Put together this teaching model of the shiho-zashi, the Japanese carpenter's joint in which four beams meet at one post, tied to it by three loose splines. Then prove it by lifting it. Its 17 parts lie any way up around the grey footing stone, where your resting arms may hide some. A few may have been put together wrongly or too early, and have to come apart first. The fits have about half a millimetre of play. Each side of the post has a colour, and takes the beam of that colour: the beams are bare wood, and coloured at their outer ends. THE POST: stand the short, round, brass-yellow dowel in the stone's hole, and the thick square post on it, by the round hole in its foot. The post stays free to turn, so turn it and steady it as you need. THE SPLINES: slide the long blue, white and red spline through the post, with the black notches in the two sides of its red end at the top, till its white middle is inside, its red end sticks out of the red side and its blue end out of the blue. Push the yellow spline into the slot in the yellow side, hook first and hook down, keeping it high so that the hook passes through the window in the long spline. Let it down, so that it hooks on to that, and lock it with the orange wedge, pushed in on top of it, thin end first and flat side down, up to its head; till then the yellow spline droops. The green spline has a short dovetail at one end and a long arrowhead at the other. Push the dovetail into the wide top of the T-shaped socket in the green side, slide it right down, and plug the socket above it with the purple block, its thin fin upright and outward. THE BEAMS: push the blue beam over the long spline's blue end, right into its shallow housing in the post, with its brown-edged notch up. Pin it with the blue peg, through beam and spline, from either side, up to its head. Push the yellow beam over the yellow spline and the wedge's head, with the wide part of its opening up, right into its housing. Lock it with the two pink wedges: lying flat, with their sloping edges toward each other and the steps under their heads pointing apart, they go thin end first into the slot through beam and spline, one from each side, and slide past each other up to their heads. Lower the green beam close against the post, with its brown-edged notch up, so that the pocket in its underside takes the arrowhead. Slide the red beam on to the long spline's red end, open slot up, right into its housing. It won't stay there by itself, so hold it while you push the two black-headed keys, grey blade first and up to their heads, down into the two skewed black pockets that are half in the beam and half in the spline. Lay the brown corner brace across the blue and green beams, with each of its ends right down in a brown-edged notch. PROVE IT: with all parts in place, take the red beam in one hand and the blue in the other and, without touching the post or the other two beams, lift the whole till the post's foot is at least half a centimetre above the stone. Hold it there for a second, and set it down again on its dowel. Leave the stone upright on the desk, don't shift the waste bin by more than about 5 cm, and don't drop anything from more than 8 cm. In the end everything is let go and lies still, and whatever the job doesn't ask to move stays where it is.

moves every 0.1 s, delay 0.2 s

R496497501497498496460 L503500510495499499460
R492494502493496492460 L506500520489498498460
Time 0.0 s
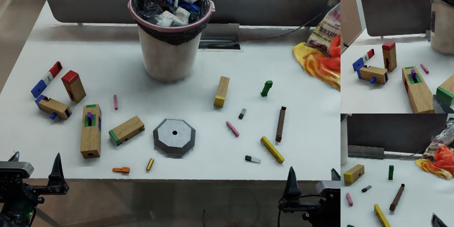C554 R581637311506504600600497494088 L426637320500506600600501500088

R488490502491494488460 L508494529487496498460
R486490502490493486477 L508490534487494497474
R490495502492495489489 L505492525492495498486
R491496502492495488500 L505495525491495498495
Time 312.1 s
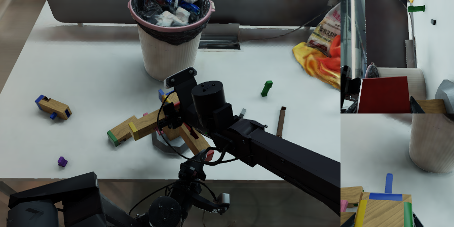C554 R504634357456550575586500551048 L522645324549499587500600501044

L496500505
L496500506
L496499507
L497499505
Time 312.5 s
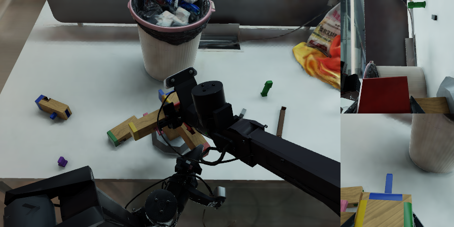C554 R504634357456550575586500551048 L520645328549499587500600501044

L498500504
L497500504
L497500505
L497499505
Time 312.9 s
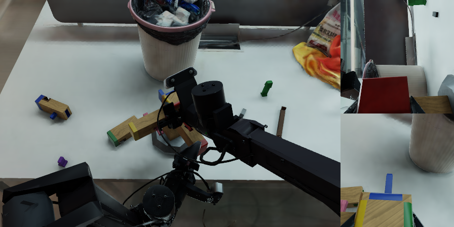C554 R504634357456550575586500551048 L519645330548499587500600501044

L498499503
L498499502
L499499502
L499499502
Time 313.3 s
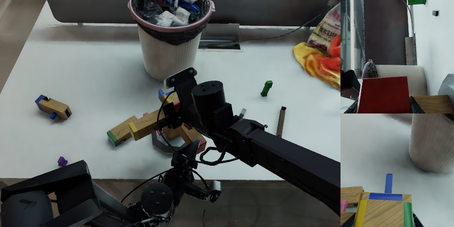C554 R504634357456550575586500551048 L518645331549500587500600500044

L499499502
L499499502
L499500502
L499500502
L499500502
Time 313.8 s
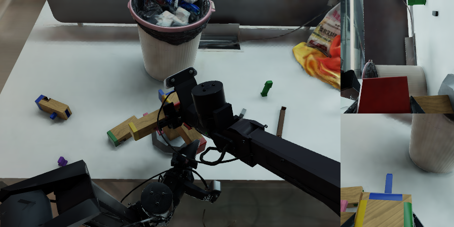C554 R504634358456550575586500551048 L518645331549500587500600500044

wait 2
L499500500
L500500499
R500500500500500500528
R500500500500500500528
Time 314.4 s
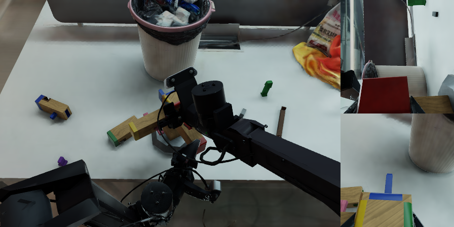C554 R504634358456550575586500550048 L519645331550500587500600500044

R499498501501500501520
R498493503503500502500
R498492503503500502500
R499494502
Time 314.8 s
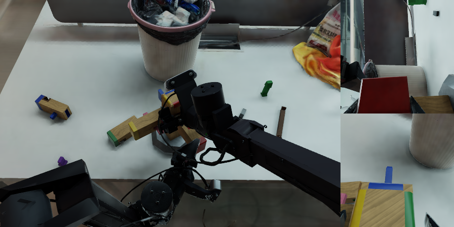C554 R504636357457552574586500551074 L518645331549500587501600500044

R499496501
R499497500
R500498500
R506488492
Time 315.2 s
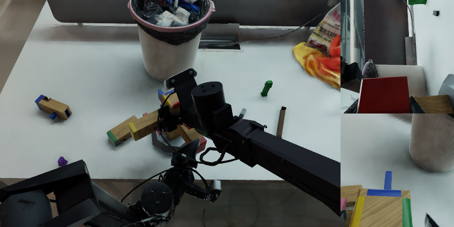C554 R504635357456550575586500551074 L518645331549500587501600500044

R512477484
R518479479497498494500
R522492478493497487500
R526504481490495482460
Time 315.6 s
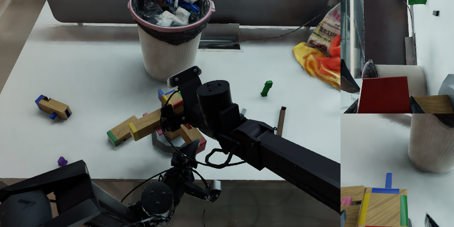C554 R506628354456549575586500551074 L518645331549500587500600500044

R528506484489495480460
R530503487489495480472
R532502488488495480492
R535500490488495480500
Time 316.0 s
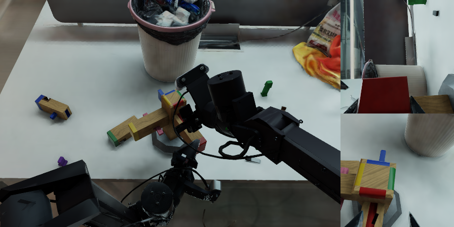C554 R515627348464565567583489555038 L518645331549500587500600500044

R536501491487495480500
R537502492487494480500
R538502493487494480500
R539505495487494479500
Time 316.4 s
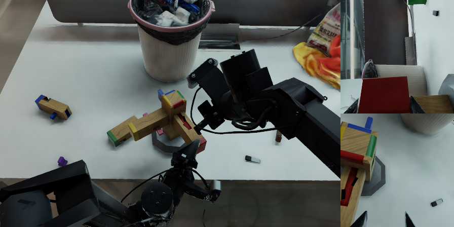C554 R527624346477579556576479561034 L518645331549500587500600500044

R539508496487494479500
R538514499487494479500
R536518501488493480500
R530525501487493481500
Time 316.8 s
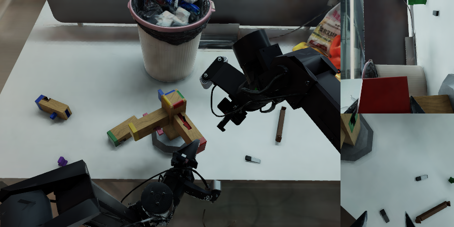C554 R540624346493590543566472570034 L518645331549500587500600500044

R526529501487493481500
R520533498485492482500
R518534495484492483500
R515535491484493485500
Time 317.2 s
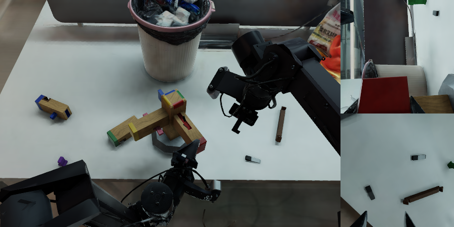C554 R549632347510595530553470579034 L518645331549500587500600500044

R514536489483493485500
R512536487482493486500
R510534485482493487500
R507521487487495491500
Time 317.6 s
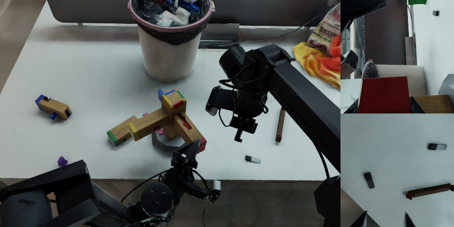C554 R554646346525596513541477588034 L518645331549500587500600500044

R507517489489495492500
R507516489490496493500
R506516489490496493500
R506513489491497494500
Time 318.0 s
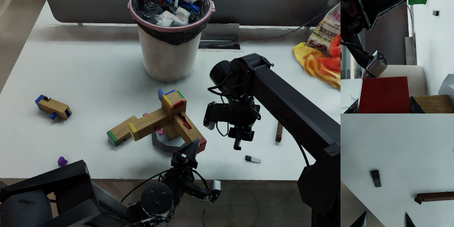C554 R555654344533594502534486593034 L518645331549500587500600500044

R506509490492497495500
R506508490492498495500
R506507490492498495500
R506507490492498495500
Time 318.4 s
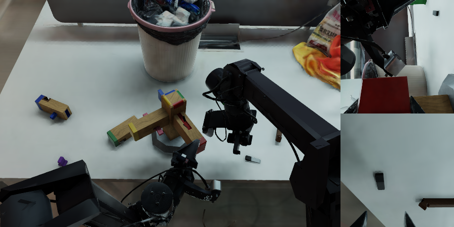C554 R555659342537593497531491595034 L518645331549500587500600500044

R505506491493498496500
R505506491493498496500
R505504491494498496500
R505502492495498497500
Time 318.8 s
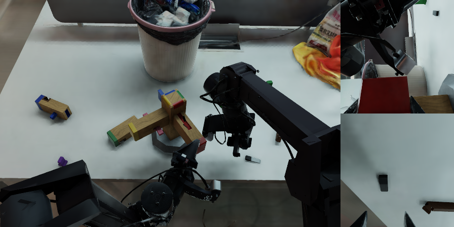C554 R556662341539592493529495596034 L518645331549500587500600500044

R505500493496499497500
R504500493496499498500
R504499494496500498500
R504499494496500498500
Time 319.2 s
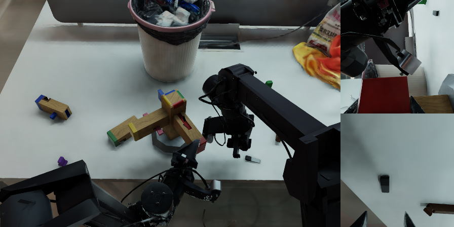C554 R556663341540591492528497596034 L518645331549500587500600500044

R503500495497500498500
R502500497
R502500498
R501500499
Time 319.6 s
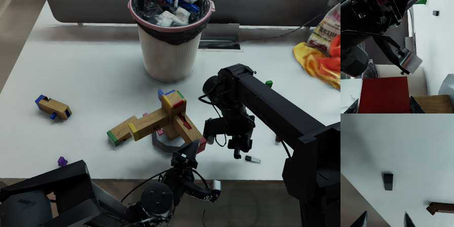C554 R557662340542590489527499596034 L518645331549500587500600500044

hold
hold
hold
hold
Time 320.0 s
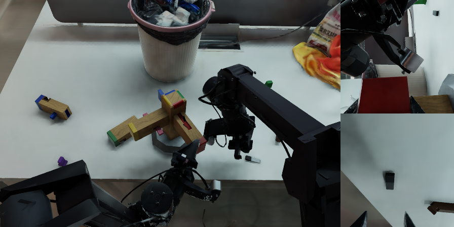C554 R557662339542590488527500596034 L518645331549500587500600500044

R503511500
R506522499
R505518500
R504515502
R503515501
R504514501
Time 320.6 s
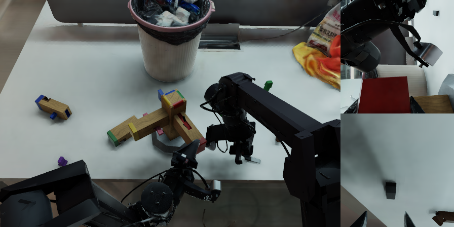C554 R559669338543590487528501596034 L518645331549500587500600500044

R502511502
R502508502
R502507501
R502507501
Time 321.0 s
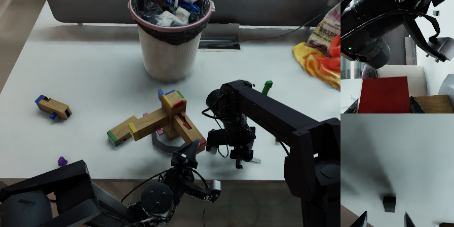C554 R560674338543590487528500596034 L518645331549500587500600500044

R502506501
R502507502
R502506502
R501504501
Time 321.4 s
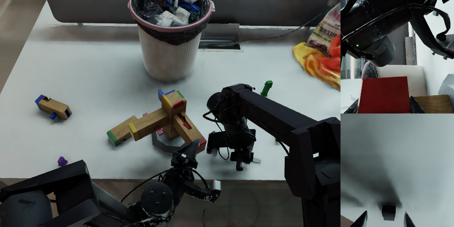C554 R561676337542590488528500596034 L518645331549500587500600500044

R500502501
hold
hold
R499501501500499500466
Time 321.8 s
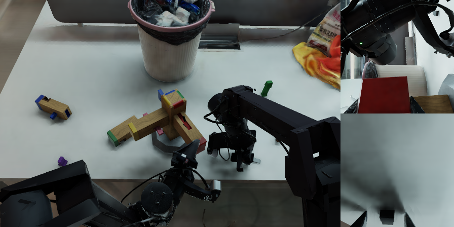C554 R562677337542590488528500596034 L518645331549500587500600500044

R499501501500499500466
R500500500500499500480
R499500500500500500488
R499500500501500500488
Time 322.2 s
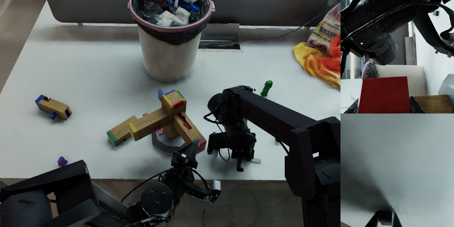C554 R562678338542590488527500596013 L518645331549500587500600500044

R499500500501500500488
hold
hold
hold
hold
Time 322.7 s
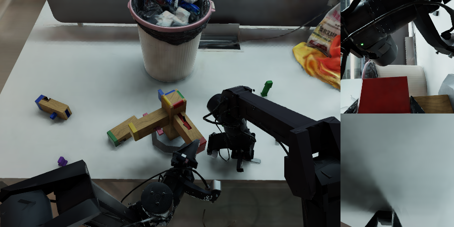C554 R562678338543590489526499596012 L518645331549500587500600500044

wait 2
R498485499500500502490 L497500499500503500490
R496470499500500504490 L494501498500507500490
R498473498 L495500498500506500490
R494474494500499508490 L492500497500509500490
R488474490500498514490 L488501495500513501490
R484467490501498519490 L484500496501517501490
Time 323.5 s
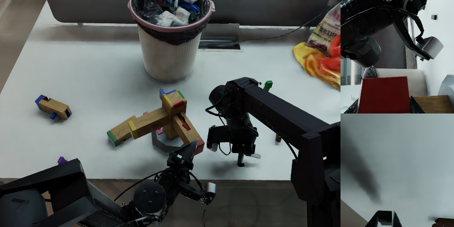C554 R560670338538592491527499596012 L517645330555500584500600500044

R483469489501498520490 L483501496501519501490
R483473488500498520490 L482501496500519501490
R481473489501498520490 L482501496500520501490
R479474491502498520490 L482502497500520501490
